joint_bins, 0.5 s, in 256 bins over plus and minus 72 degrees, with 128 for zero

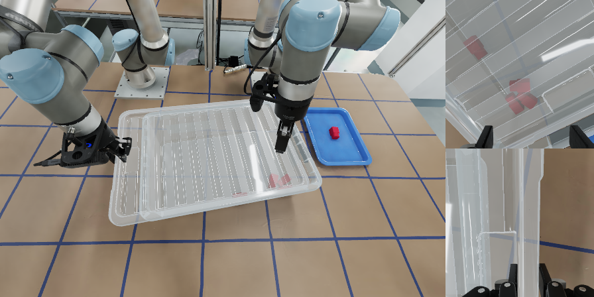R joints 87 -78 98 -111 -90 -13, 567 -269 202, 0 0 -100, 17 -98 0, 24. L joints -97 -96 -96 -72 101 105, 541 223 276, 10 17 -98, -92 39 -3, 79. Camera 816 15 707, -49 6 -87, 2 100 6

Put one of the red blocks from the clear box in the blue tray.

123 128 128 128 128 123 1 128 128 128 128 128 128 231
